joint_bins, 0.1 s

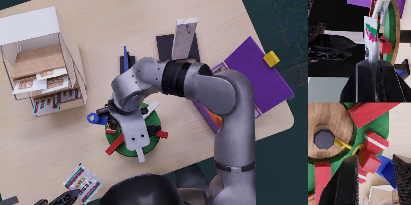R joints -122 -40 114 6 21 -40 45, 226 11 162, -16 30 -94, -2 95 30, 21. L joints 29 66 17 -8 83 -71 60, 112 148 146, 27 -96 -6, -7 4 -100, 2. Camera 93 -26 968, 19 -7 -98, -34 -94 0

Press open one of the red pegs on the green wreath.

127 122 130 118 136 140 125 51 128 128 128 128 128 128 128 0
